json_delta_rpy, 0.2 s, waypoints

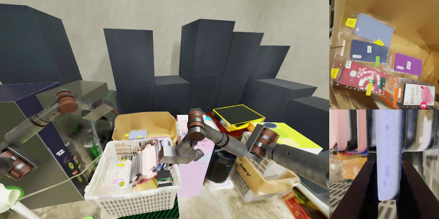R 509 -24 904, 28 29 -92, 15 -95 -26, 9. L 769 352 1022, 60 -27 -75, 25 -83 50, 72. Base. Camera 147 -1 1416, 87 0 -49, 0 -100 0

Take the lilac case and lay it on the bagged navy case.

{"right": {"position": {"x": 0.3, "y": -3.4, "z": 9.4}, "rotation": {"roll": 0.0, "pitch": 0.1, "yaw": 0.0}, "grip": 0.04}}
